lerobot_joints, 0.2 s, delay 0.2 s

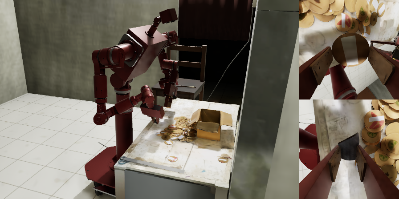R joints 133 -78 -115 -115 40 100 -47, 321 -116 75, 2 47 -88, 100 -6 -1, 22. L joints 35 99 -23 -115 -25 103 -82, 344 18 138, 0 -45 -89, 0 -89 45, 55. Base. Head 0 70. Camera 1053 -1646 841, -43 84 -34, 89 45 0
{"right_j1.pos": 132.8, "right_j2.pos": -77.6, "right_j3.pos": -115.1, "right_j4.pos": -115.5, "right_j5.pos": 40.1, "right_j6.pos": 99.6, "right_j7.pos": -47.3, "right_grip.pos": 30, "left_j1.pos": 34.9, "left_j2.pos": 99.0, "left_j3.pos": -23.3, "left_j4.pos": -114.9, "left_j5.pos": -25.4, "left_j6.pos": 103.4, "left_j7.pos": -81.8, "left_grip.pos": 74, "forward.pos": 0.0, "left.pos": 0.0, "turn_left.pos": 0.0, "pan.pos": 0.0, "tilt.pos": 69.9}

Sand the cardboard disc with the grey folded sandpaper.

{"right_j1.pos": 126.0, "right_j2.pos": -72.7, "right_j3.pos": -109.5, "right_j4.pos": -110.0, "right_j5.pos": 57.9, "right_j6.pos": 82.6, "right_j7.pos": -58.9, "right_grip.pos": 0, "left_j1.pos": 34.7, "left_j2.pos": 98.2, "left_j3.pos": -25.9, "left_j4.pos": -117.7, "left_j5.pos": -27.3, "left_j6.pos": 100.6, "left_j7.pos": -80.9, "left_grip.pos": 68, "forward.pos": 0.0, "left.pos": 0.0, "turn_left.pos": 0.0, "pan.pos": 0.0, "tilt.pos": 69.8}
